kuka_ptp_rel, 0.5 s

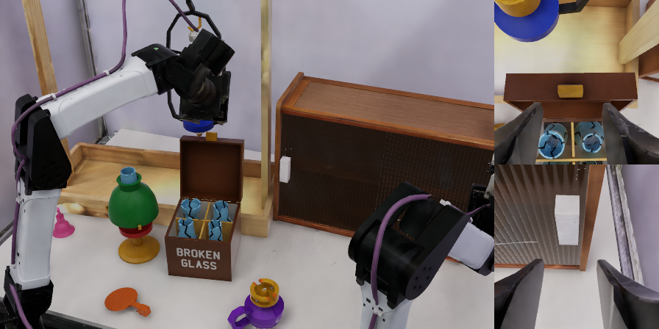R joints -33 87 47 25 -29 -9, 414 -477 185, 97 -5 -24, -4 -100 1, 42. L joints -37 107 118 -56 -36 -31, 423 96 308, 80 13 -58, 16 -99 1, 45. Camera -545 -301 884, 79 26 -55, 31 -95 0

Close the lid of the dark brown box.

R: PTP_REL {A1 0.00, A2 0.04, A3 -0.06, A4 0.17, A5 -0.14, A6 -0.11}
R: GRIP(42.1)
L: PTP_REL {A1 -0.09, A2 0.11, A3 0.06, A4 -0.27, A5 -0.29, A6 -0.07}
